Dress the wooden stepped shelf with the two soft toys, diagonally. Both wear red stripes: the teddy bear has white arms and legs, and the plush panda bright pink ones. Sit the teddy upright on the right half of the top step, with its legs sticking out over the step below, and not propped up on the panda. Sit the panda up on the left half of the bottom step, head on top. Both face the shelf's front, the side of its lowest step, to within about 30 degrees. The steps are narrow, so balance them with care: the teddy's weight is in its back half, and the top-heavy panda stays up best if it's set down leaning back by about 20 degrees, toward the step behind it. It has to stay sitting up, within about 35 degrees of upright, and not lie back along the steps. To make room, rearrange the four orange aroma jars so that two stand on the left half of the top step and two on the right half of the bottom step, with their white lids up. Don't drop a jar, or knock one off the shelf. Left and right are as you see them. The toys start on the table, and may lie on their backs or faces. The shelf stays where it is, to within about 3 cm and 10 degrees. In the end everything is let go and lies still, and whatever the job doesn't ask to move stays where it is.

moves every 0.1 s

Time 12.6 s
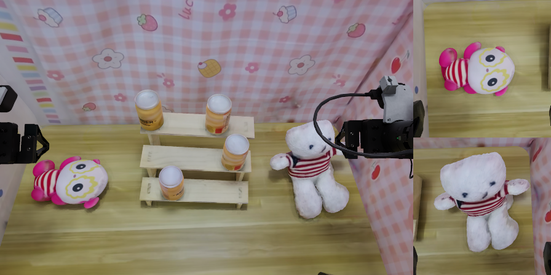C558 R581610323499586550600499503098 L411613317502589546600497502098

R486501504501495501500 L499506500499493500500
R471502507503490503500 L498512501498486499500
R451505515504483504500 L496520503497475498500
R438506520504479506500 L493523504496466498500
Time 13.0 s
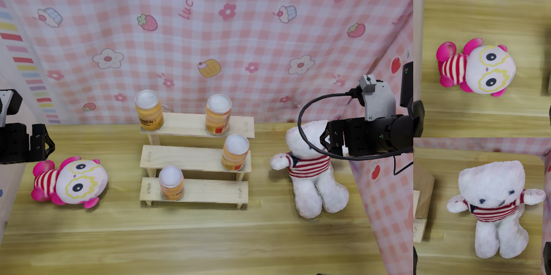C558 R571611327492585552599500517098 L412619318498591542599495515098

R428504521505477507500 L491530505495459498500
R425506522505476507500 L488534508494454499500
R424508521505475506500 L487537508494451499500
R424508520506475505500 L486535507495450500500
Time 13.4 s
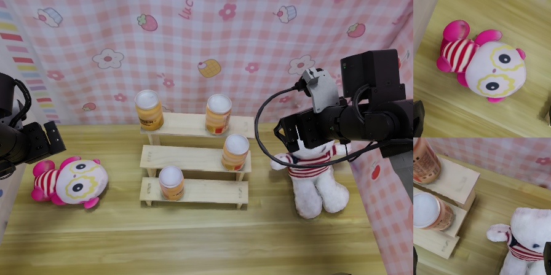C558 R547612335473579554590501543098 L411631321485594529584496554098

R425510519506476505500 L487532506498449501500
R426513519505477504500 L487530507499449502500
R438520519503482503500 L488532506500449502500
R448525519502486502500 L488533506500450503500
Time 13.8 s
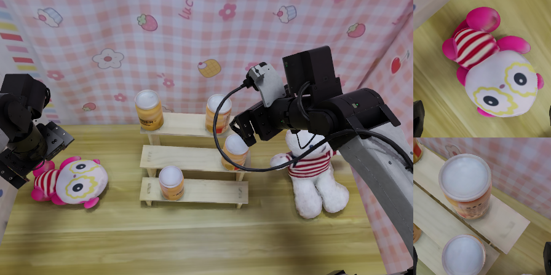C558 R524616343458574553578500562098 L408643323475596513549501587098

R467521516501492502500 L488534505501451504500
R479514513501497502500 L488534505501453504500
R489506507 L486536503502459504500
R492503502 L483538502502464504500
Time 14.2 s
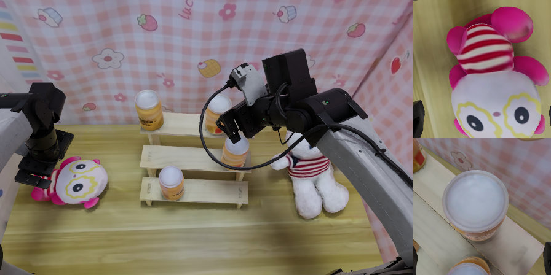C558 R518620347455572553576500565098 L406656325471596500509503600098

R494503499 L484531500502476503500
R495503499 L484524500502487503500
R495503499 L488511500502494503500
R495502500 L491504499500497503500
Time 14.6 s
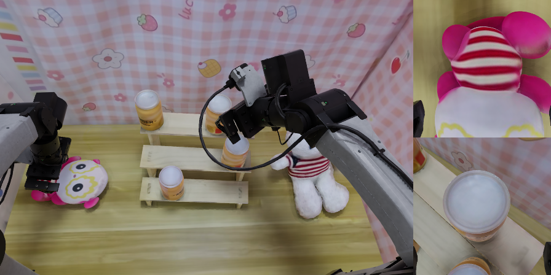C558 R518621347455572553576500565098 L403663326471596497495501600098

R496502499 L493500499500498503500
R497501500 L493500499500498503500
R498501500 L493500499500498503500
L493500499500498503500
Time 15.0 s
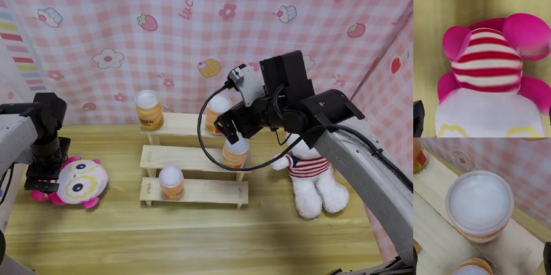C558 R517621347455572552576501565098 L402663326470595497494501600098

L494500499
L496500499
L498500500
hold
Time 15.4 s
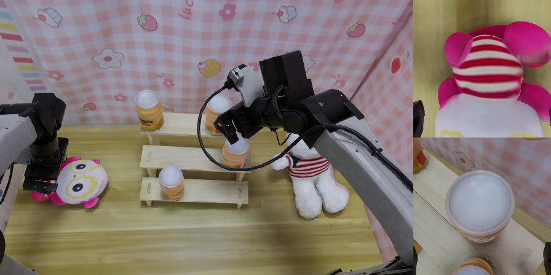C558 R517621347455572552576501565098 L401663326468595497493501600098

hold
hold
R494508508
R489516516
R486526519
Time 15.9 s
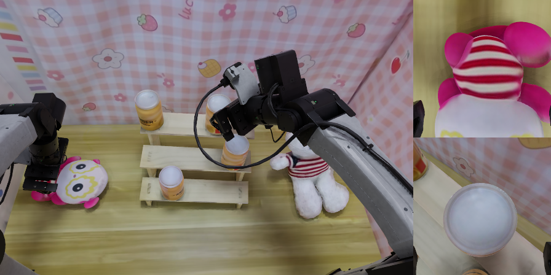C558 R514623351453571553575500566098 L401663325468595497492501600098

R486531518
R489527514
R491522511499500498500
R497513506
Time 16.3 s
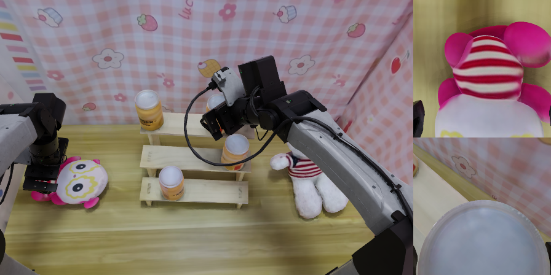C558 R509631356453572551575501567098 L401663325468595497492501600098

R501507503
R503503501
R503502501
R503503501
R503502502
R503503501
R503502501
R502502501
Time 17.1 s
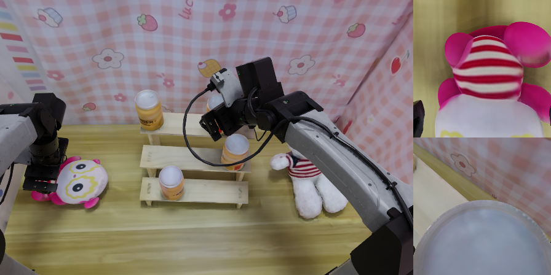C558 R509632356454572551575501566098 L401663325468595497492501600098

hold
hold
hold
hold
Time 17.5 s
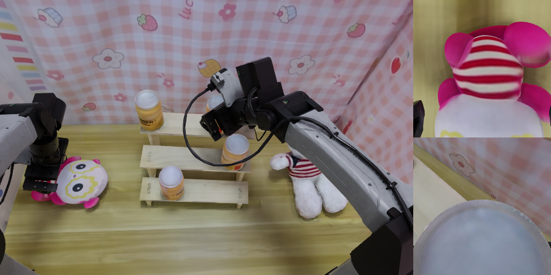C558 R509632356454572552575501566098 L401663325468595497492501600098

R500500500500500500460
R500500500500500500460
R500500500500500500460
R500500500500500500460
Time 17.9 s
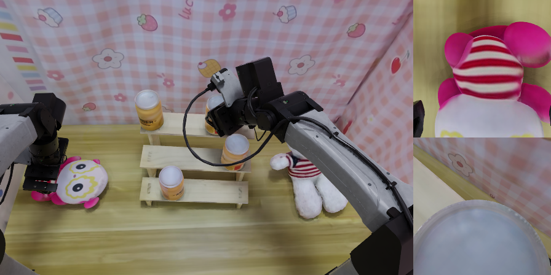C558 R509632356455572552575500566064 L401663325468595497492501600098

R500500499500500500460
R500500500500500500460
R500485500
R499470501501500501490
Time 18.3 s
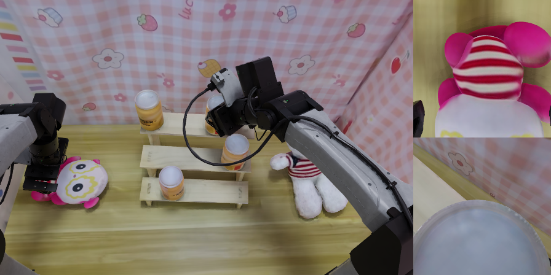C558 R510632356455574550575501566064 L401663325468595497492501600098

R491465503
R483462508505500503490
R467468507505500503490
R456476505503501502490
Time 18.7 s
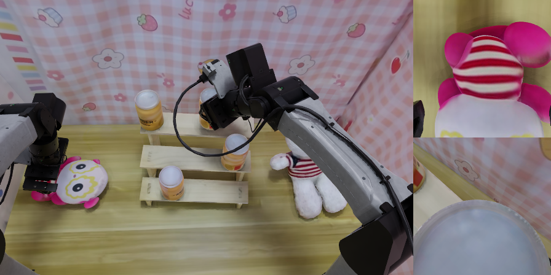C558 R503627357455574550574500567064 L401663325468595497492501600098

R452481503503502503490
R454482503503503503490
R467487505503504504490
R476491506504505504490
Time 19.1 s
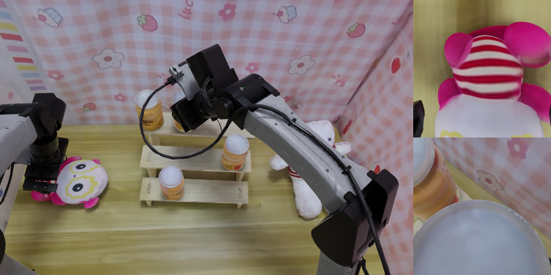C558 R488629356455575548573500569064 L401663325468595497492501600098

R489492505505505505490
R497491502505504505490
R502503500502503503490
R503509499501502501490
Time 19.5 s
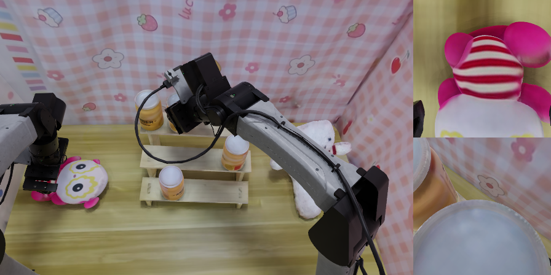C558 R485632357454573551574500567064 L401663325468595497492501600098

R502503499
R503502498
R503502498
R503502498
R503502498
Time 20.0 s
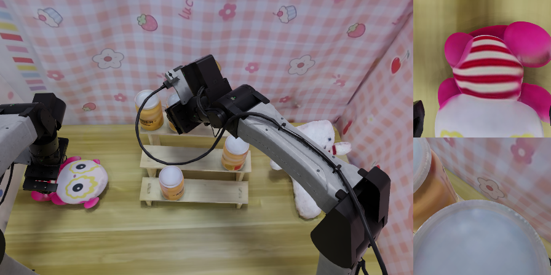C558 R485632357454572552574500567064 L401663326468595497492501600098

R503502498
R503502498
R503502498
R502502498
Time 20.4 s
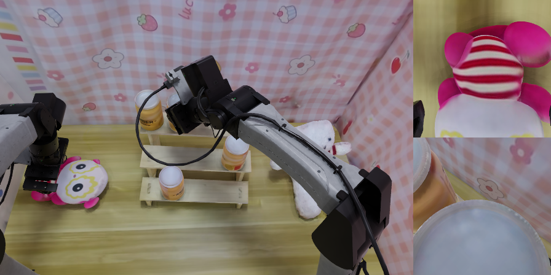C558 R485632357454572552575500566064 L401663326468595497492501600098

R502502498
R502501498
R502501499
R502501499
hold
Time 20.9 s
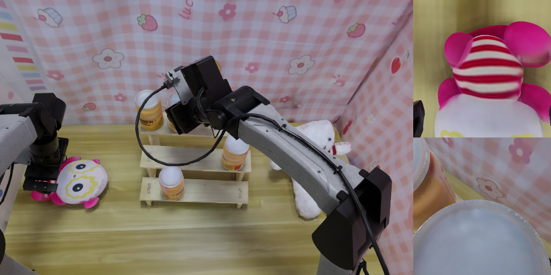C558 R485632357454572553575500566064 L401663326468595497492501600098

R501500499499500500525
R501500500499500500525
R500499500500500500521
R496489505503500503500
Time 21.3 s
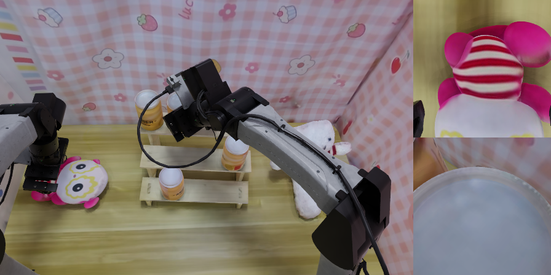C558 R487635355457575550575500566088 L401663326468595497492501600098

R496489505503500503500
R496490505503500503500
R501486499
R507483493501500501500
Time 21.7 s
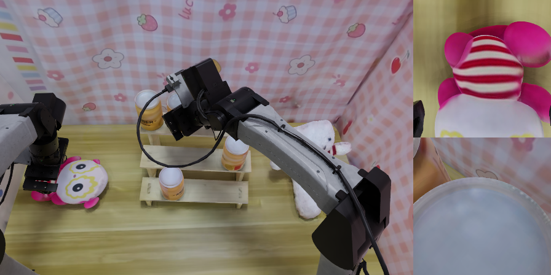C558 R487635356456574551575500566088 L401663326468595497492501600098

R511476488
R513467485502500502500
R515460480503500503500
R518460475503501502500
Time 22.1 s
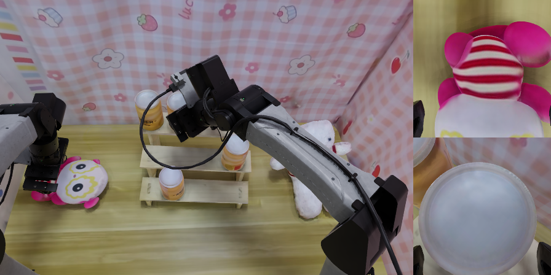C558 R490629351456575550576500566088 L401663326468595497492501600098

R516471470502504501506
R513484467501508500506
R503505457498512500500
R497519451497516500500
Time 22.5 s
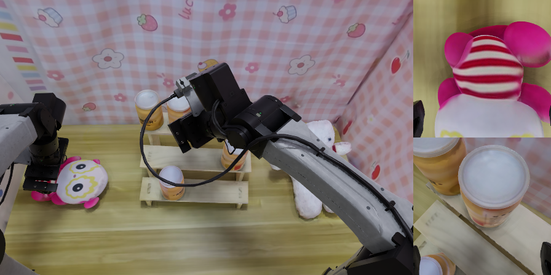C558 R492625340459574553579500561094 L401663326468595497492501600098

R492530447498521501500
R492533446500525502500
R493539447500527501500
R494544451501529500500
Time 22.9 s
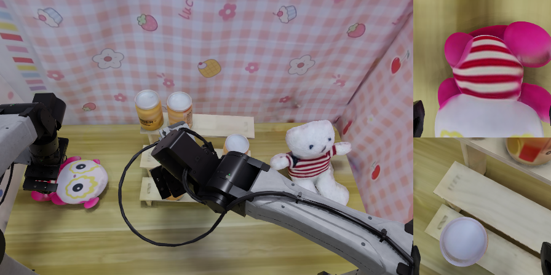C558 R486638319470576557588500547094 L401663326468595497492501600098

R496537460504528500500
R498532467505526499500
R499524481505522499500
R497513492506518500500
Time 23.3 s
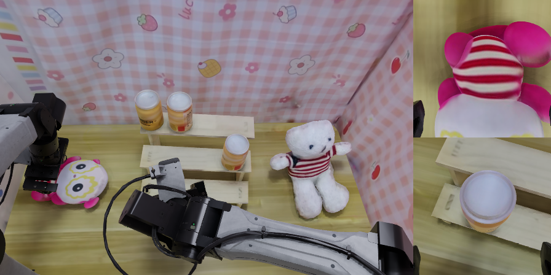C558 R483647307483575564596498528094 L401663326468595497492501600098

R500510506506513501500
R501510514505508502500
R501507512504505501500
R507509507502503497500
